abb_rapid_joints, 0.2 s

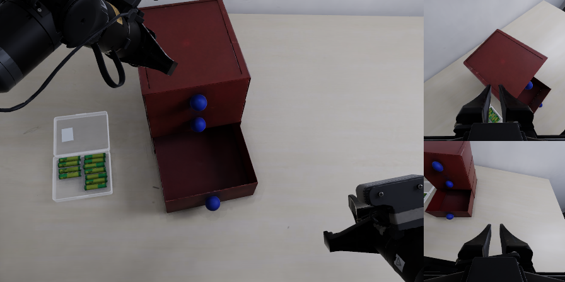R joints 23 35 -23 -17 40 17, 194 -264 201, 72 9 -69, 22 -97 10, 16. L joints -30 102 -94 2 54 3, 406 73 270, 51 -24 -83, -53 -84 -9, 16. Camera 14 -19 722, 46 -3 -89, 3 -100 5
T_ROB_R: MoveAbsJ [23.1,35.0,-23.5,-17.2,40.4,16.9], vmax, fine, tool0;
T_ROB_R: g_MoveTo 16.1;
T_ROB_L: MoveAbsJ [-29.9,101.5,-94.3,2.2,54.5,2.8], vmax, fine, tool0;
T_ROB_L: g_MoveTo 16.2;

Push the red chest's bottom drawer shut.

T_ROB_R: MoveAbsJ [43.9,61.0,-26.9,-40.3,44.4,38.8], vmax, fine, tool0;
T_ROB_R: g_MoveTo 15.6;
T_ROB_L: MoveAbsJ [-28.9,111.3,-102.9,-2.4,45.6,-18.3], vmax, fine, tool0;
T_ROB_L: g_MoveTo 15.9;
